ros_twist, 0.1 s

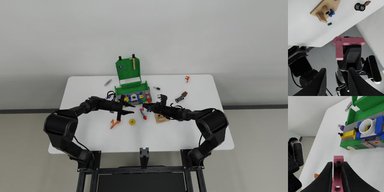R 287 -29 164, 44 82 -36, 34 -52 -78, 11. L 247 49 191, 2 -91 -42, 84 -22 50, 25. Camera -126 -9 991, 50 -1 -87, -2 -100 1

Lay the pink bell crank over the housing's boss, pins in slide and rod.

right_twist: {linear: {x: 0.000, y: 0.000, z: 0.000}, angular: {x: -0.01, y: -0.01, z: -0.02}}
right_gripper: {position: 0.000}
left_twist: {linear: {x: 0.000, y: 0.000, z: 0.000}, angular: {x: 0.00, y: 0.00, z: 0.00}}
left_gripper: {position: 0.024}
